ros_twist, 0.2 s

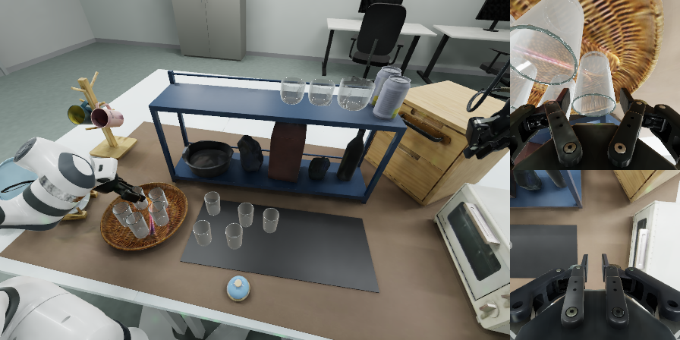R 439 -373 404, 26 2 -97, 5 -100 0, 22. L 420 534 71, 43 -25 -87, 50 87 0, 69. Camera -36 26 700, 72 13 -68, 19 -98 2

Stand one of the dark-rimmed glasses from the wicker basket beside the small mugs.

right_twist: {linear: {x: 0.000, y: 0.000, z: 0.000}, angular: {x: 0.00, y: 0.00, z: 0.00}}
right_gripper: {position: 0.022}
left_twist: {linear: {x: 0.002, y: 0.000, z: 0.002}, angular: {x: 0.00, y: 0.00, z: 0.00}}
left_gripper: {position: 0.069}
